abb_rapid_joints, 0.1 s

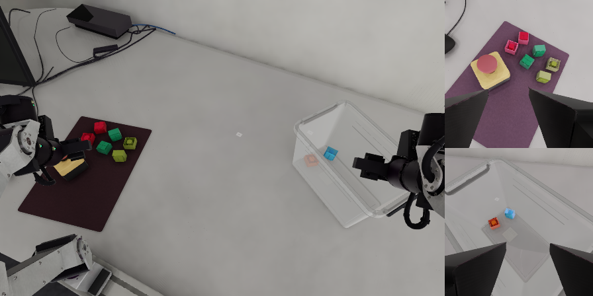R joints 10 99 84 -39 1 1, 443 -217 212, 56 9 -82, 17 -99 1, 53. L joints 43 62 41 -41 0 1, 192 470 152, 36 34 -87, 68 -73 -1, 52. Camera 34 -34 729, 50 24 -83, 44 -90 0
T_ROB_R: MoveAbsJ [9.6,98.9,83.6,-39.0,0.6,0.7], vmax, fine, tool0;
T_ROB_R: g_MoveTo 53.4;
T_ROB_L: MoveAbsJ [42.8,61.6,41.5,-40.5,0.2,0.7], vmax, fine, tool0;
T_ROB_L: g_MoveTo 52.3;

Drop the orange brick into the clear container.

T_ROB_R: MoveAbsJ [9.7,90.2,76.2,-40.2,0.4,0.5], vmax, fine, tool0;
T_ROB_R: g_MoveTo 53.9;
T_ROB_L: g_MoveTo 53.7;
